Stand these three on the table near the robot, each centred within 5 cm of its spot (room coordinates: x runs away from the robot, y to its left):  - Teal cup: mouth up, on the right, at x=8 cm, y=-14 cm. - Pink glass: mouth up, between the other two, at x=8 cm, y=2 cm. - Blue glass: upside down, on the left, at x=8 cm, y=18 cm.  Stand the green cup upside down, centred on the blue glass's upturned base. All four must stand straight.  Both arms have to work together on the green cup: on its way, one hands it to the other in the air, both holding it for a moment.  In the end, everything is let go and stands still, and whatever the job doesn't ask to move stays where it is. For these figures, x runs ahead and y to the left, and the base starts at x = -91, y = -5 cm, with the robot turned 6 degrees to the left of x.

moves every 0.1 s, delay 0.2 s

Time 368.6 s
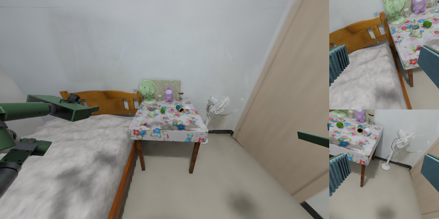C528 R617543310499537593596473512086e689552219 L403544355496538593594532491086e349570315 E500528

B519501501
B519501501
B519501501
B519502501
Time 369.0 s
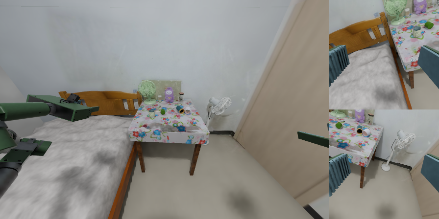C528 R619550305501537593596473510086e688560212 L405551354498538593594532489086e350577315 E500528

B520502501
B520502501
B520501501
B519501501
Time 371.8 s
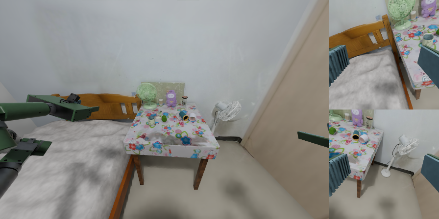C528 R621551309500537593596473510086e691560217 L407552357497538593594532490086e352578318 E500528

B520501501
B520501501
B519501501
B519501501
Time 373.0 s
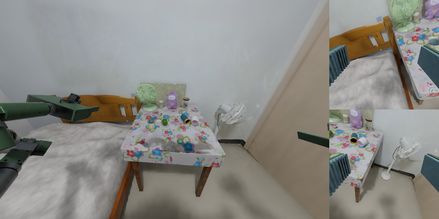C528 R619550309499537593596473512086e690559218 L404550355496538593594532491086e350576315 E500528

B520501501
B520501501
B519501501
B519501501
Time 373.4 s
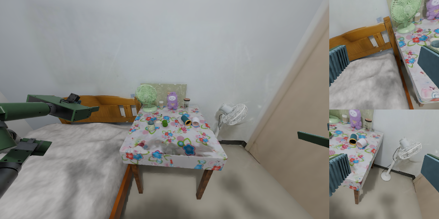C528 R620549308500537593596473511086e691559216 L406550355497538593594532490086e351576315 E500528

B519502501
B519502502
B519502501
B519501501
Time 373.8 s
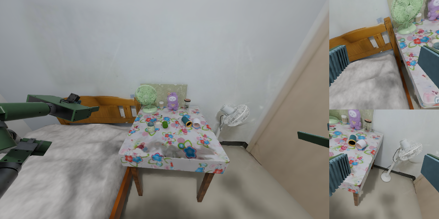C528 R617549310500537593596473511086e688559218 L403550356497538593594532491086e349576316 E500528

B519501501
B520501501
B520501501
B520501501
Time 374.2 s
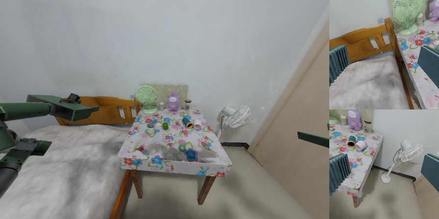C527 R620550310499537593596473511086e691559219 L406550356496538593594532491086e352576316 E500528

B520501502
B519501502
B519501501
B519501501
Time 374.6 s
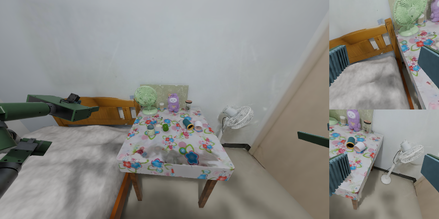C528 R619549308500537593596473511086e690558216 L406550355497538593594532490086e351576315 E500528

B519502501
B519502501
B519502501
B520501501
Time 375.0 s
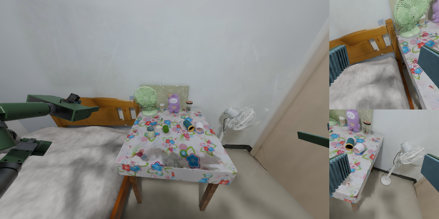C528 R617549308500537593596473511086e687558217 L403550356497538593594532490086e348576316 E500528

B520501501
B520501501
B520501501
B519501501
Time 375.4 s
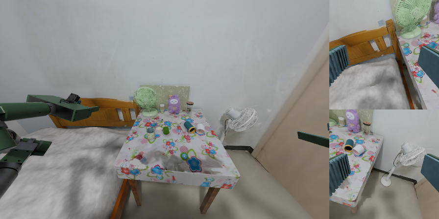C528 R616550308500537593596473511086e686560216 L402551355497538593594532490086e348577316 E500528

B519501501
B519501501
B519501501
B519501502
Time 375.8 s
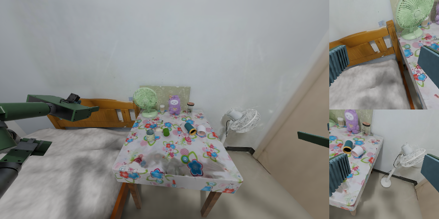C528 R619549307501537593596473509086e688558215 L406549358498538593594532489086e351575319 E500528

B519502501
B519502501
B520502501
B520501501
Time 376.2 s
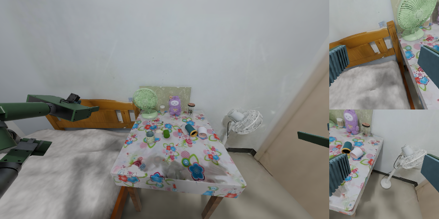C528 R619549309500537593596473510086e689558217 L406550357497538593594532490086e351575318 E500528

B520501501
B520501501
B519501501
B519501501
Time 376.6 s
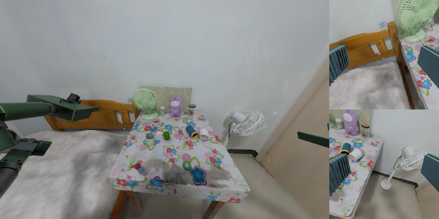C528 R618550308500537593596473510086e688559216 L405551356497538593594532490086e350577317 E500528

B519501501
B519501502
B519501501
B520501501
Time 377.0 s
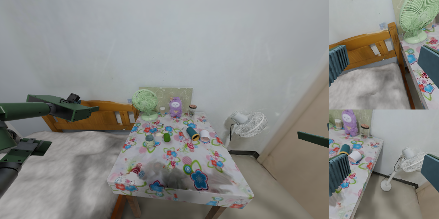C528 R615547310500537593596473511086e686556219 L401548357497538593594532490086e346574317 E500528

B520502501
B520502502
B519502501
B514501501
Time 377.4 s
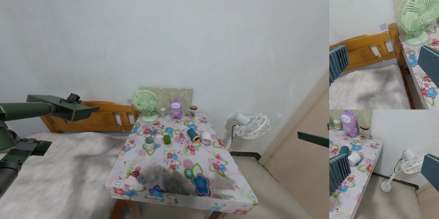C527 R618551310502537593596473508086e686560216 L405551363499538593594532488086e350577324 E500528

B509501501
hold
hold
hold
